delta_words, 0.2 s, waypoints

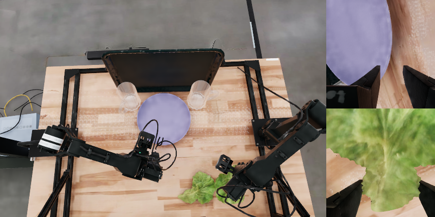R 284 922 14, 3 100 2, -87 1 50, 58. L -87 936 130, 18 81 56, -30 59 -75, 25. Camera 1003, -1 95 30, 100 1 0

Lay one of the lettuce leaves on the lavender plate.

R left 42 up 15 away 44 cw 7 close 3 L left 56 up 20 near 1 cw 1 open 1
